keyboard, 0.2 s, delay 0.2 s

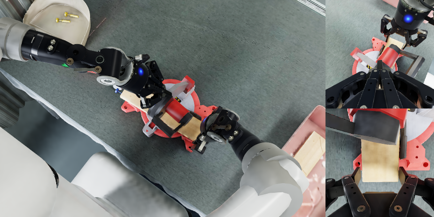R 116 1044 241, -16 98 12, 52 -2 85, 70. L 10 901 315, 61 79 -6, -10 0 -100, 0. Camera 1102, 0 96 29, 100 0 0

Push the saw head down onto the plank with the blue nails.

R> x4 L> d8 r12 w12
